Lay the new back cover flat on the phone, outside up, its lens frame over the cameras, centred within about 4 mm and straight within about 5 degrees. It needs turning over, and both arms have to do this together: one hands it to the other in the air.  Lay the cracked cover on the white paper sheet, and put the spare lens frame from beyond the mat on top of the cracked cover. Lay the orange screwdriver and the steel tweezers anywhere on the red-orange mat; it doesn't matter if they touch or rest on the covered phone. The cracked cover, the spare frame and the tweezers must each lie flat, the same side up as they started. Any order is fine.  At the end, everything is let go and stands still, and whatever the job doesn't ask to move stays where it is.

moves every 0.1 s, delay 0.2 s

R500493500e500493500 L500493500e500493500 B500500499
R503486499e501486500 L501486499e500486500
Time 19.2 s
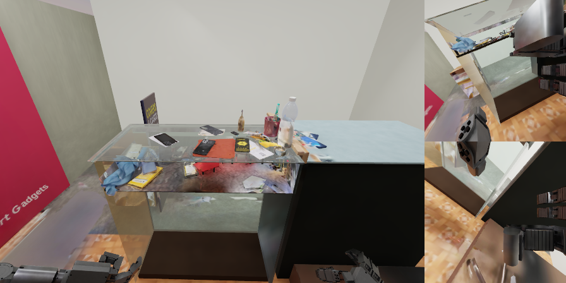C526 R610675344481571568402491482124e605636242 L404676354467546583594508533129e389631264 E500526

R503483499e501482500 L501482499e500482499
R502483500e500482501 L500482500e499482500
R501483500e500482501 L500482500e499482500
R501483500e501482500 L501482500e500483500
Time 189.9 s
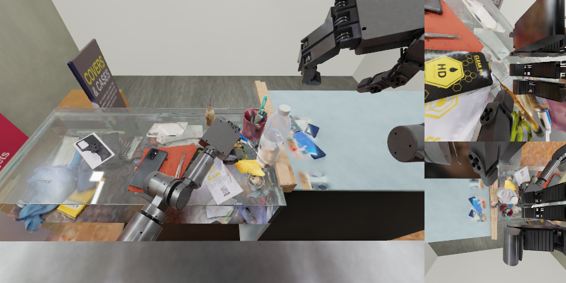C550 R563547332516596521578500437062e619565306 L509633357490598517507483598008e438614248 E500550

hold
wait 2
L500497500
L500496500
L496493498498501500500
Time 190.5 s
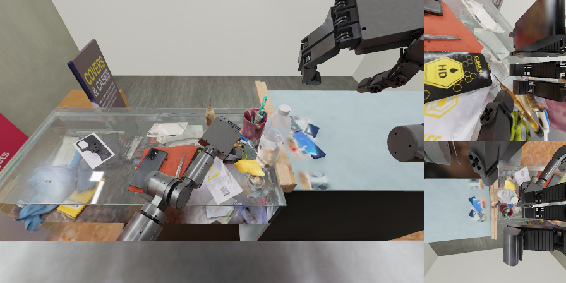C550 R563547332516596521578500437062e619565306 L509632356490598517507483598008e438615248 E500550

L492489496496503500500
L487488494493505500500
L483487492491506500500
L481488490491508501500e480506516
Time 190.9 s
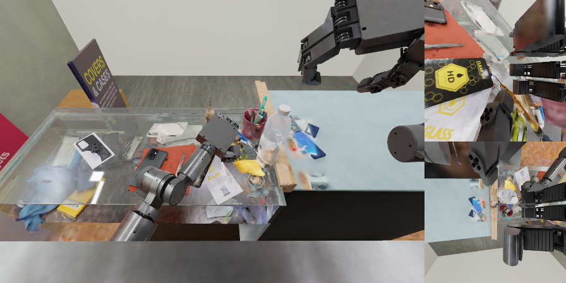C550 R563547332516596521578500437062e619565306 L506628355491599512510489599008e435616250 E500550

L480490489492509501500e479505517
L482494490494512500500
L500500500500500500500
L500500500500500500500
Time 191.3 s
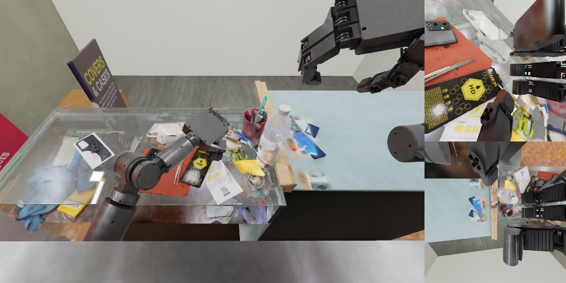C550 R563547332516596521578500437062e619565306 L499623350492600501524501597008e426618257 E500550

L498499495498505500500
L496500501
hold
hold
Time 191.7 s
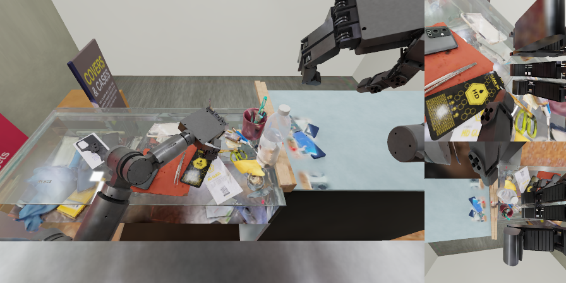C550 R563547332516596521578500437062e619565306 L497623351491600501526501597008e421619261 E500550

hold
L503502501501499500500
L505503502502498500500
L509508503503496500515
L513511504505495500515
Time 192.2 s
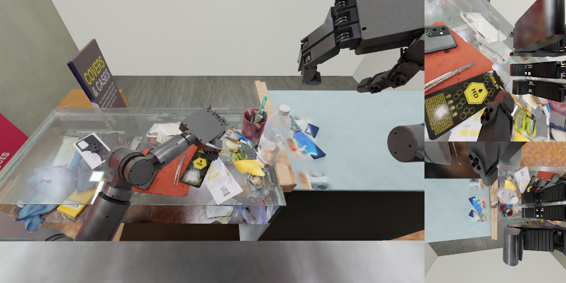C550 R563547332516596521578500437062e619565306 L498623351491600502525501597008e423619260 E500550

L514513504505495500516
L514514505505495500512
L510512503504497500509
L506510501502498500506
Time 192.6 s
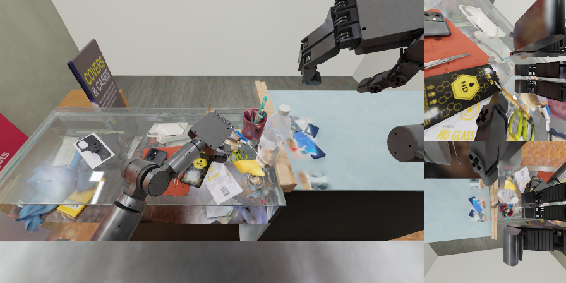C550 R563547332516596521578500437062e619565306 L503628353490599508518494598029e428618254 E500550

L503507501
L501504500
L500502500
hold
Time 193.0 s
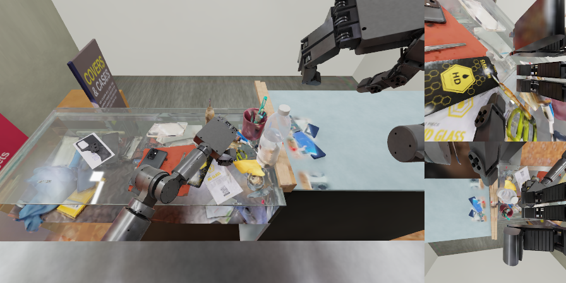C550 R563547332516596521578500437062e619565306 L506632353490599510516491598035e431617251 E500550

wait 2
L499501501
L499502501499499501500
L499503500497499501500
L498504500495499500500
L498504501496499500496
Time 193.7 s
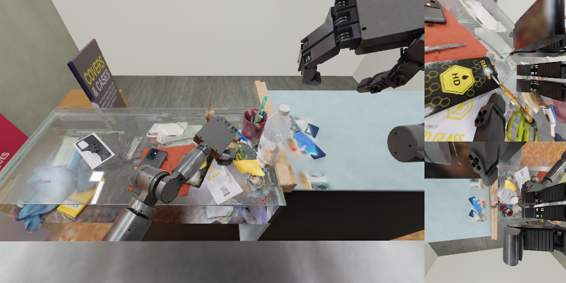C550 R563547332516596521578500437062e619565306 L506632353489599509515493599035e432617251 E500550

L499504501497499500500
L499504500
L499504500499499500500
L500503501
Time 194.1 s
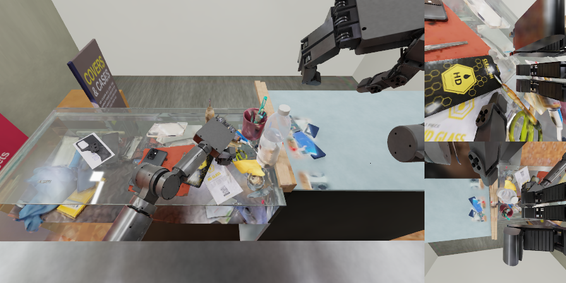C550 R563547332516596521578500437062e619565306 L505634353489599504514498599032e434616251 E500550

hold
L500502502501500500495
L501504503502501500495
L502504504504501499496
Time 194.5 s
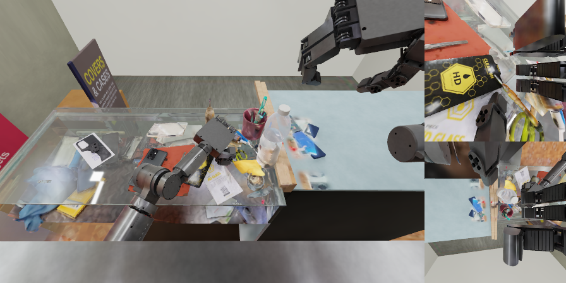C550 R563547332516596521578500437062e619565306 L505635354489599503513498599029e434616251 E500550

L501504504505500499500
L501503502506500499500
L501502501506501499500
L501502501505501500494
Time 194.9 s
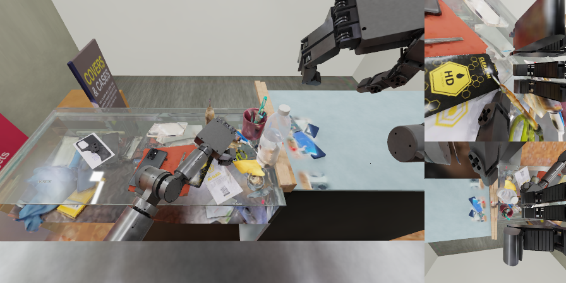C550 R563547332516596521578500437062e619565306 L506635355491599510513492599019e432617252 E500550

L501501501504500500494
L501501501
L501501501501501500500
L500501501501501500495
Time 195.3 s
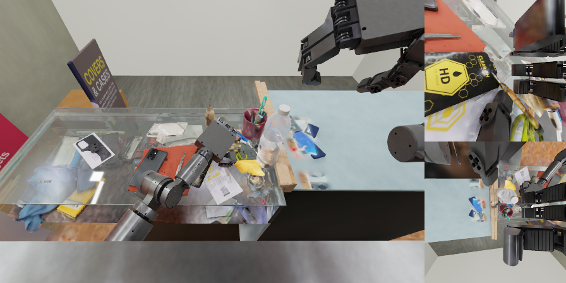C550 R563547332516596521578500437062e619565306 L506636355491598516514485598013e430618252 E500550

L500501501501500500495
L501501501501500500506
L501501501501500499506
L500501501501500500506
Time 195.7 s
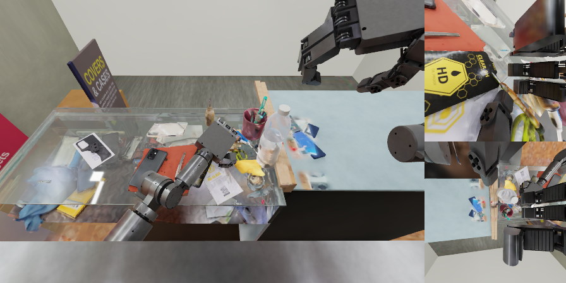C550 R563547332516596521578500437062e619565306 L507636356492598517515484598008e429618252 E500550

L500501500500500500507
L500501500500500500507
L500500500500500500507
L500500500500500500507
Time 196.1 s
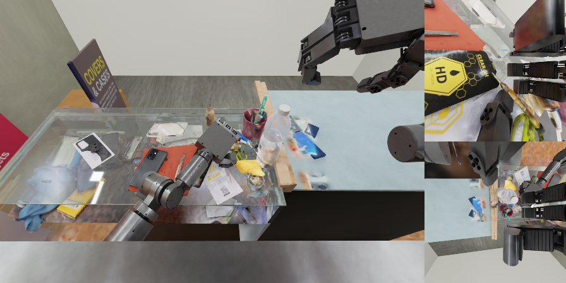C550 R563547332516596521578500437062e619565306 L507636356492598518515483597007e429618252 E500550

L500501500500500500507
L500501500500500500507
L500501500500500500507
L500499500500500500507
L500499500500500500507
L500498500500500500507
L500496500500500500507
L499494500500500500507
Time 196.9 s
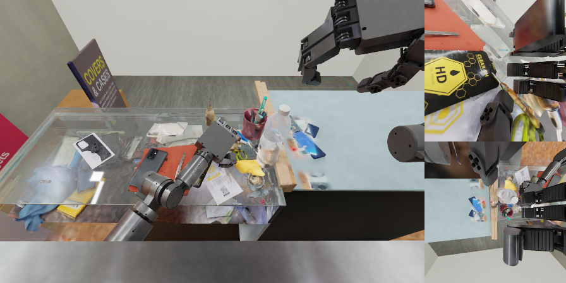C550 R563547332516596521578500437062e619565306 L507636356492598518515483598007e429618252 E500550

L499493500499500500507
L497494499496501500507
L495494498494502500507
L493495497492503501507
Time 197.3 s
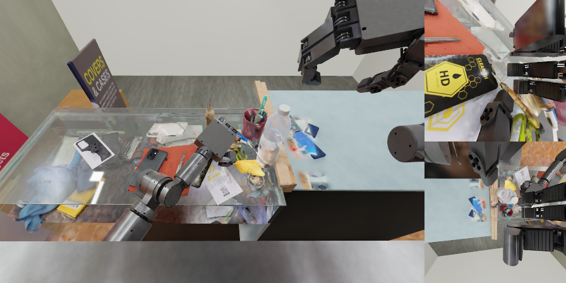C550 R563547332516596521578500437062e619565306 L506634355491598516515485598006e429618253 E500550

L491499496490504502507
L490499497489504501507
L489499497488504501507
L489500496489505502507
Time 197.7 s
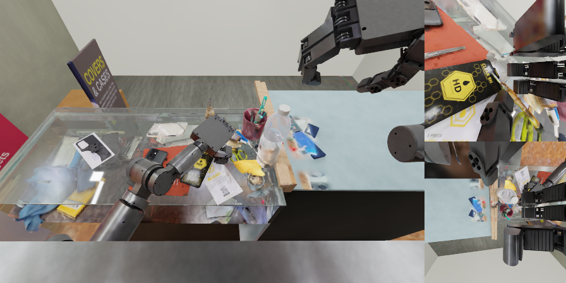C550 R563547332516596521578500437062e619565306 L503632354490599503520499598006e426618258 E500550

L489499496489505502507e498495514
L488499496491506502507e495496514
L488499495493508502507
L487499496498511504507
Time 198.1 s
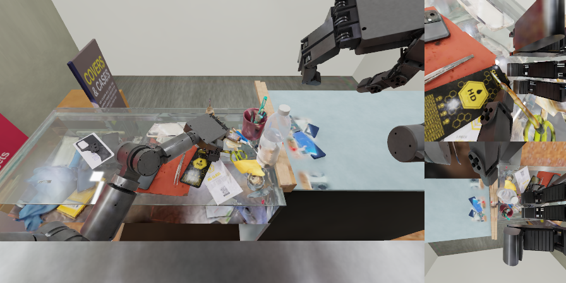C550 R563547332516596521578500437062e619565306 L498632352487598487527516595006e423616265 E500550

L486499496501513505507
L486499496501513505507
L486498496501514504507
L486499495502514504507
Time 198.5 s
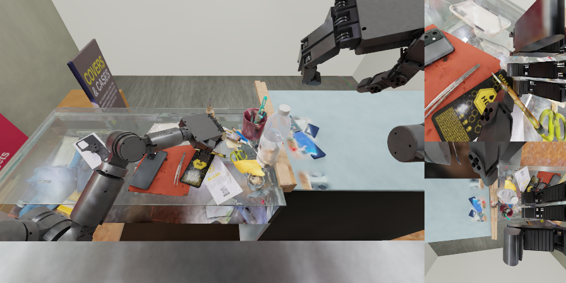C550 R563547332516596521578500437062e619565306 L493631350479597487542521588006e414614273 E500550

L486499496502514505507
L486499496502514505507
L486498495502514505507e489494510
L486499495501514505507e491494509
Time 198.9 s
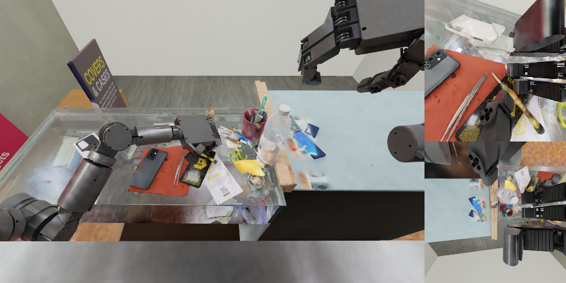C550 R563547332516596521578500437062e619565306 L487630348470595496559522578006e405611280 E500550

L487499495501514504507
L487499494502515501507
L487499494502515499507
L487500493502514497507
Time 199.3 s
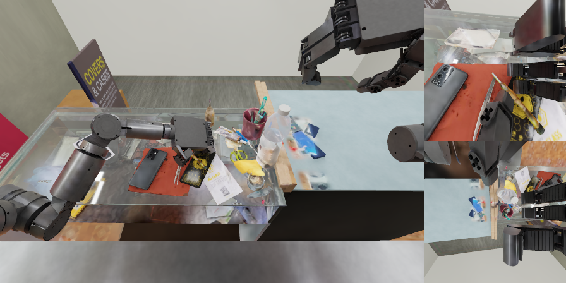C550 R563547332516596521578500437062e619565306 L481630346464593505572524565006e401608284 E500550

L488500493502514496507
L488501493501515495507
L488501493501515494507
L488500492502514494507
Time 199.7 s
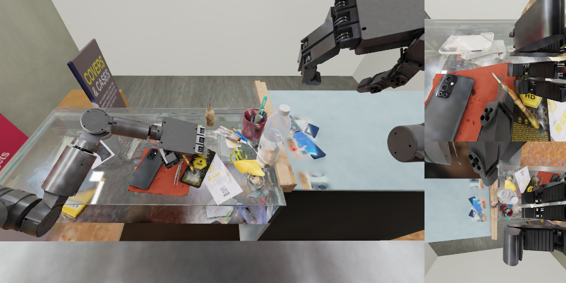C550 R563547332516596521578500437062e619565306 L476629343470594517586519548006e395607285 E500550

L488500492502515494507
L488500493501515494507
L488500493501514494507
L489500493502514495507
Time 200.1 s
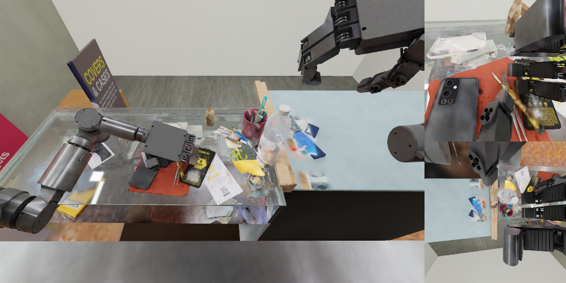C550 R563547332516596521578500437062e619565306 L470630339485595527597508524006e392605287 E500550

L489500493502515495507
L491501494501512495507
L493502495500509496507
L495505497501506498507
